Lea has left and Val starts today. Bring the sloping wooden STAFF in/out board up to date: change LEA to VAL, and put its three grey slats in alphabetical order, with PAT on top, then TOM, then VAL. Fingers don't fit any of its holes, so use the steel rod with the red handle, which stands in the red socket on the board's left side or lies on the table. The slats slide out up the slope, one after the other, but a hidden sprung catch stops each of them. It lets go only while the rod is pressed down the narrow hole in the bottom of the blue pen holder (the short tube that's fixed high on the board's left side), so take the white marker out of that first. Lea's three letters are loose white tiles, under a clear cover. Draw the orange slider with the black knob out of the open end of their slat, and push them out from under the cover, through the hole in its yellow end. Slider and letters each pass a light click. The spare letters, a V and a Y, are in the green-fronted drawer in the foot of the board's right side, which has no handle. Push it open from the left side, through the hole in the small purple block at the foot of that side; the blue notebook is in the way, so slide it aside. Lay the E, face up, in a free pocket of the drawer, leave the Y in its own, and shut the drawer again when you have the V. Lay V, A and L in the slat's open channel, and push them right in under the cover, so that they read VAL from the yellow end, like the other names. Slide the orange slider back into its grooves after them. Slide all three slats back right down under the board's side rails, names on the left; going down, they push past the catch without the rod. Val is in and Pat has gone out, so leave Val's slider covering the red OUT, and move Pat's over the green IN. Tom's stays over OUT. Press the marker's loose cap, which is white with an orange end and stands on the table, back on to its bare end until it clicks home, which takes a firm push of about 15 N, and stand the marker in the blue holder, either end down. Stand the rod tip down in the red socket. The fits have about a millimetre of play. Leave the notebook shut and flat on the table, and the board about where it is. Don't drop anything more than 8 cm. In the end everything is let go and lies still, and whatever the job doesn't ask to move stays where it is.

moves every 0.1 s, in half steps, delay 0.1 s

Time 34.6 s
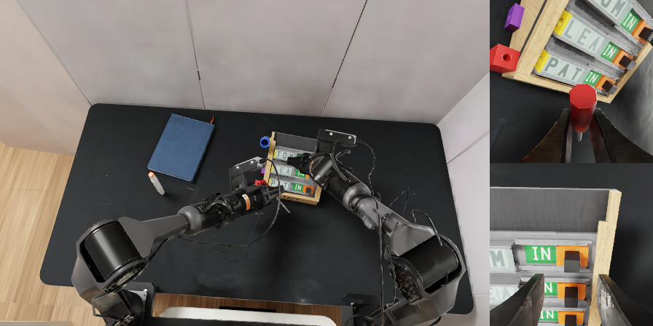C565 R550713346507588547598502481040 L521717331557570543581442488014

L494436534565550519490
L494436532565550517490
L494436530565548517490
L493434528567548517490
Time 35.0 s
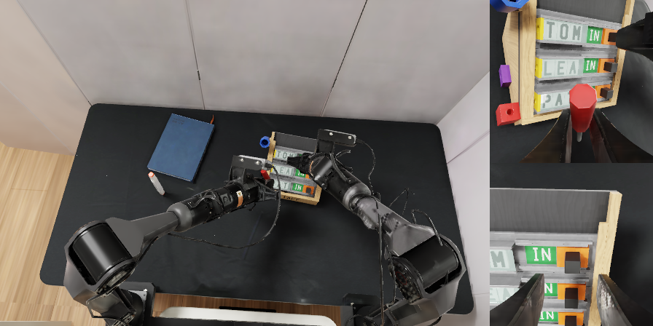C565 R550713347507588547598502481040 L520711335562563548578459453014

L495434526567550519490
L497432526567550519490
L495434524567548519490
L495430522567548517490
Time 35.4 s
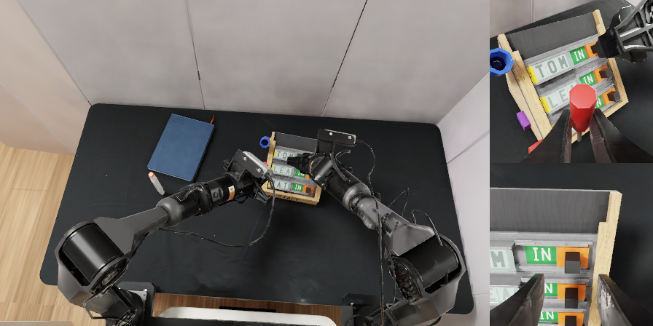C565 R550713347507588547598502481040 L519704337568554549563489423014

L495426524569548516490
L495426522569548516490
L491428522569548516490
L487430521567548517490
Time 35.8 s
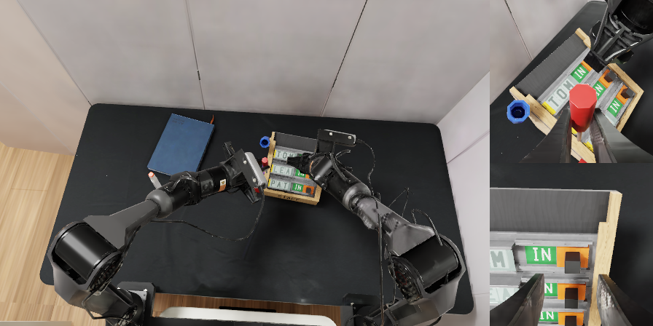C565 R550713347507588547598502481040 L517697340576546546539524411014

L485438523565546517490
L483448525561546517490
L490478533545532512490
L498508540526520505490
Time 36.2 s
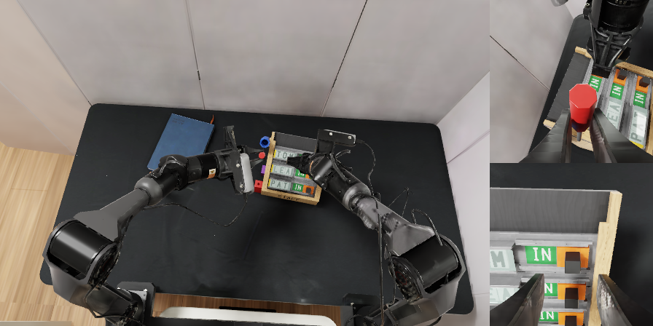C565 R550713347507588547598502481040 L515690343583540539513554417014

L502512530514508501490
L501500520508502498490
L501484514506500496490
L499478512504498494490
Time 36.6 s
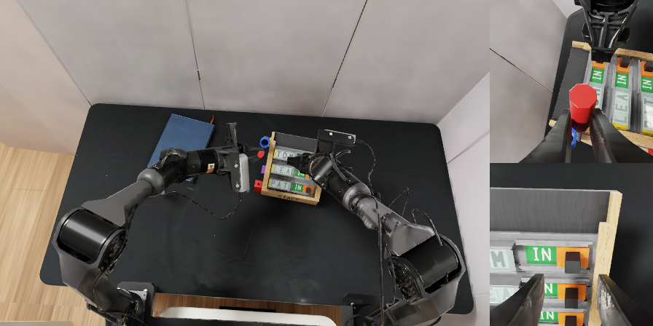C565 R550713347507588547598502481040 L515695345584540537508558419014

L499480512504498496490
L499480512
L499484510
L500488506
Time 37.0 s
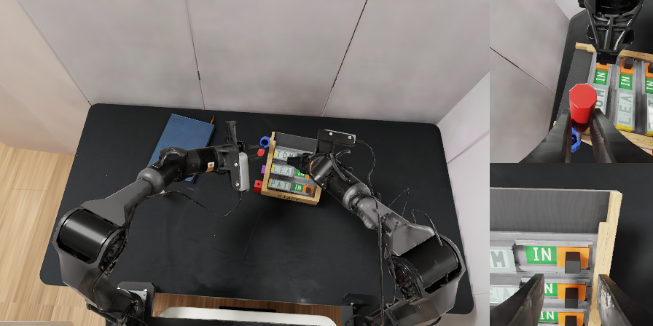C565 R550713347507588547598502481040 L515693346584539538510559420014

L500492504
L500496502
hold
hold
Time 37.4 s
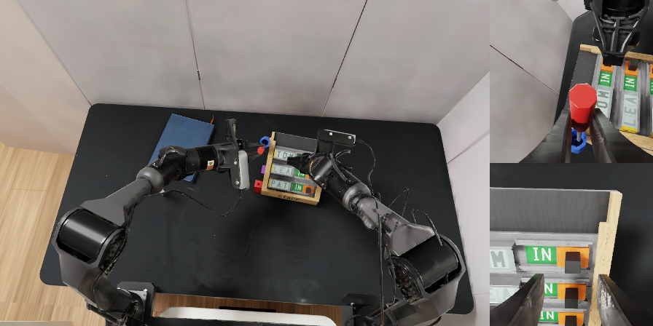C565 R550713347507588547598502481040 L515692347584538539510559420014

hold
R507512512502502500483 L502508506
R511524523502504498483 L505516514
R512534529502504500491 L505524520
R511536527 L505530522498498502490
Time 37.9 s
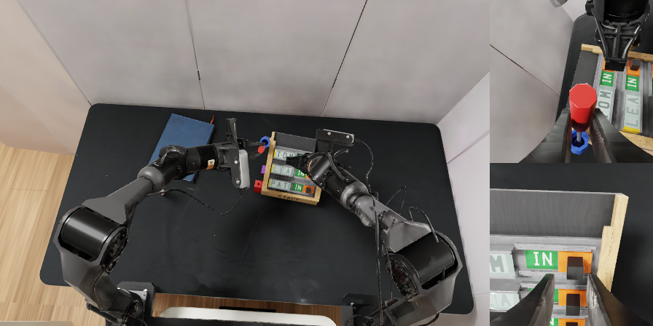C565 R550716349508588547598501482024 L516694348584538539510559420014

R509524518 L505530522
R507510510 L505528522
R506502506 L503528518
R506500504 L503526516
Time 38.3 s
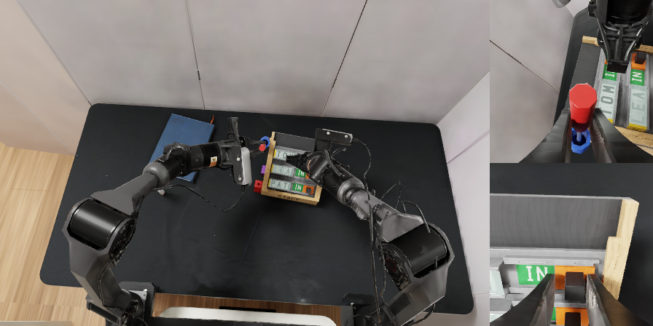C565 R550719351507588547598502481023 L517698352584538539510559420014

R506500502 L503522514
R506500502 L503520512
R504500502 L502514508
L502510504
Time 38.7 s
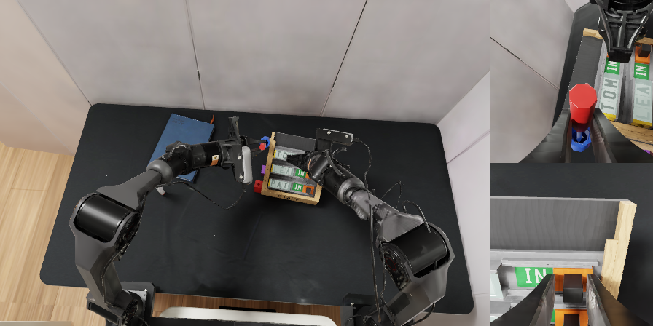C565 R551719351508588547598502480023 L517701353584539539510559420014

L500506502
L500506500
L500506500
L500506500
L500504500
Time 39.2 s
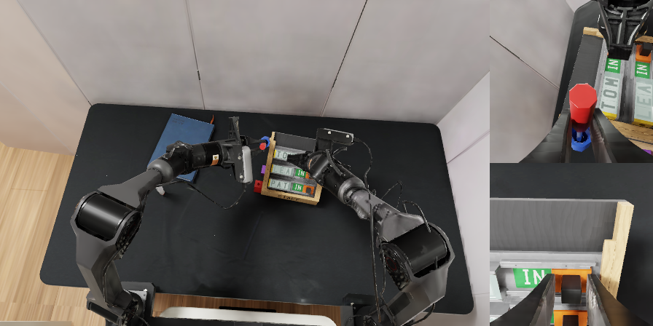C565 R551719351508588547598502480023 L517701354584538539510559420014

L500504500
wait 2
L498508504498500504490
L496512508498498504490
L495516510498496506490
L493516510498496506490
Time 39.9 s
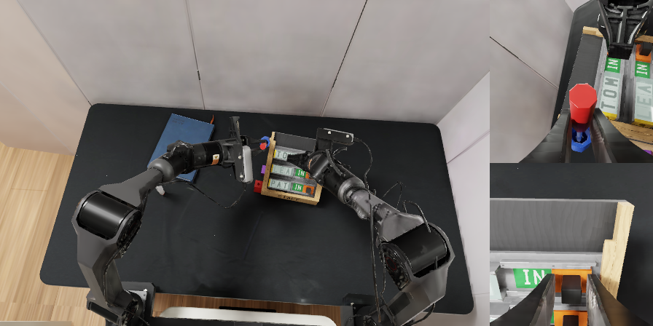C565 R551719351508588547598502480023 L517702354584539539510559420014

L492514508498496506490
L492512508498496506490
L492512506500496506490
L492512506500496506490
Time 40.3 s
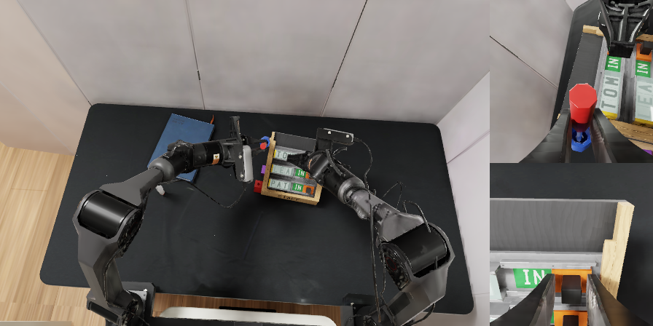C565 R551719351508588547598502480023 L518702354584539539510558419014

L492512506500496506490
L492512506500496506490
L494510504
L494510504
R502500500500500498495 L494510504
R500500500500500498495 L494510504
R500500500500500500495 L494510504
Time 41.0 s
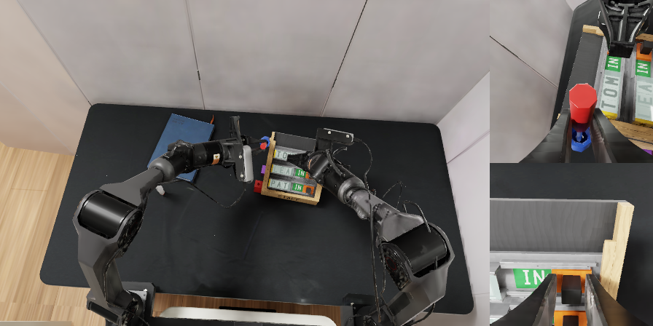C565 R551719352508588548598502480019 L518702354583539539510559420014

R500500498500500500495 L494510504
R500500498500500500495 L494508504
R500500498500500500495 L494508504
R500500498500500500495 L494508504
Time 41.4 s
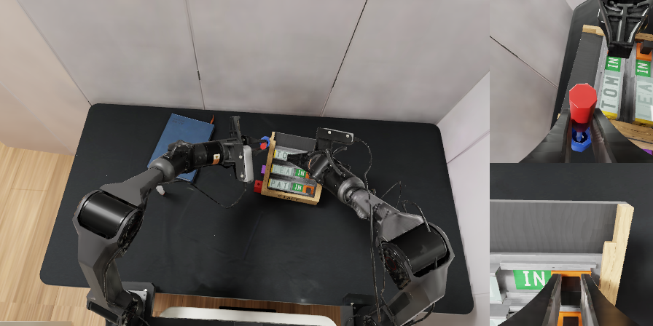C565 R551719352508588548598502480014 L518702354583539539510559420014

R502500498500500500495 L494510504
R502500498500500500495 L494508504
R502496502500504502509 L494508504
R504492508498508504500 L494508504
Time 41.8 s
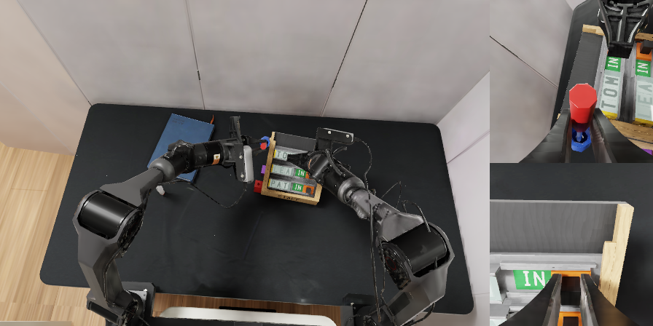C565 R551719352508588548598502480014 L518702354583539539510559420014

R509480524500506504500 L494508504
R512468537 L494508504
R514462545 L494508504
R516462547 L494510504
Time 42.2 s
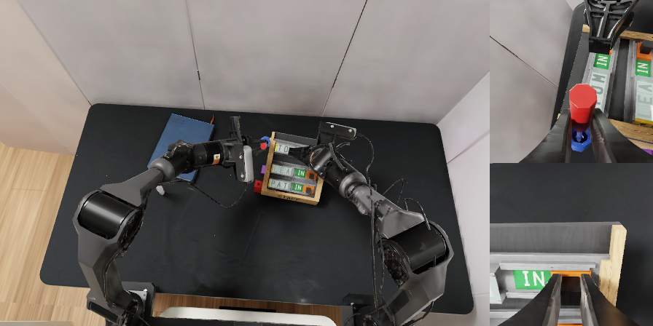C565 R552714358508587548597504478014 L518702354583539539510559420014

R514462545 L494508504
R516462545 L494508504
R511474527 L494508504
R507488512 L494508504
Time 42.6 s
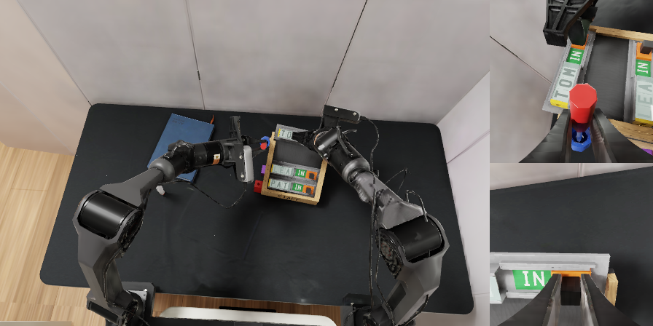C565 R554709365507587548597504478014 L518702354583539539510559420014

R504496502 L494508504
L494508504
L494508504
L494508504
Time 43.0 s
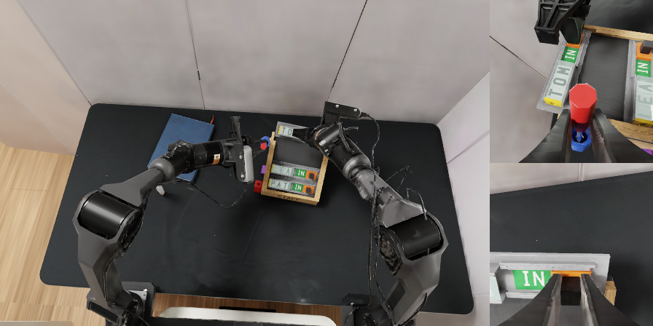C565 R554709365507588548597504478014 L518702354583539539510559420014

L494508504
L494508504
L494508504
L494508504
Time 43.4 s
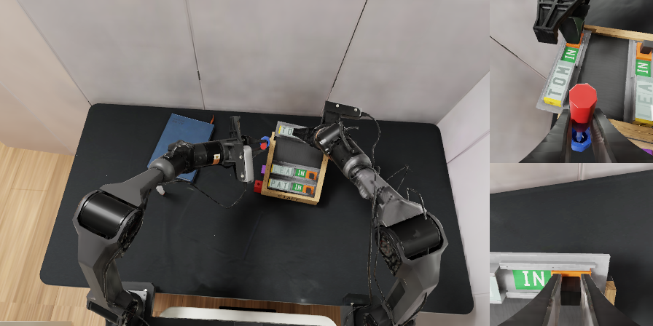C565 R554709365507588547597504478014 L518702354583539539510559420014

R497480484500500498490 L494508504
R492458468 L494508504
R525454447496500500490 L494508504
R564458431494500500490 L494508504
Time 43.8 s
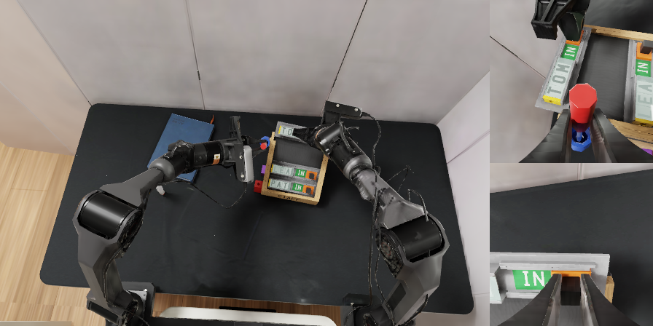C565 R555705361508588546597503477014 L518702354583539539510559420014

R590492419486498503490 L494508504
R598520417482498505490 L494508504
R593540409478496505490 L494508504
R587546405478496505490 L494508504
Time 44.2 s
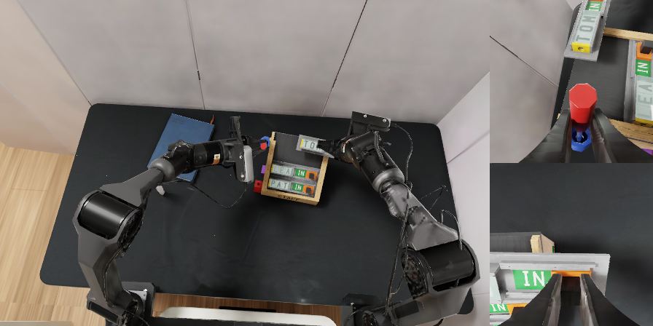C565 R575707345507594534597501476014 L518702354583539539510559420014

R579548404478496505490 L494508504
R575548404480496507490 L494508504
R569552402480496507490 L494508504
R567556398478496505490 L494508504
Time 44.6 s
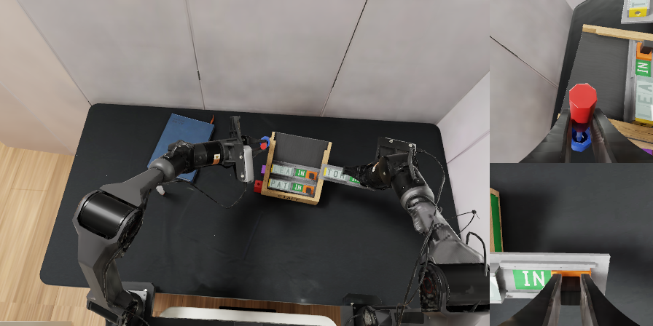C565 R589716327504598518597500476014 L518702354583539539510559420014

R561558395476496505490 L494508504
R557562393476496505490 L494508504
R548566389474494507490 L494508504
R544570388474494509490 L494508504
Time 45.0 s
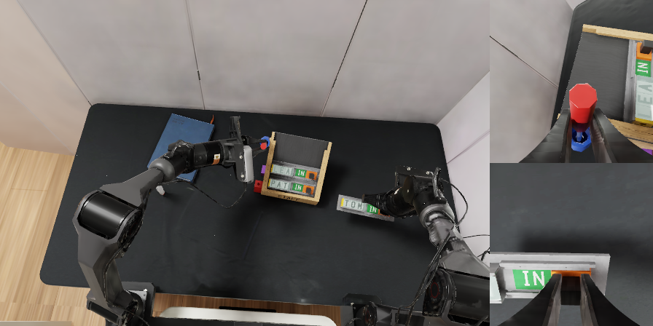C565 R599725310501600503597499477014 L518702354583539539510559420014

R537570394476494509490 L494508504
R531572400476494509490 L494508504
R519578433484496507490 L494508504
R508584464492496504490 L494508504
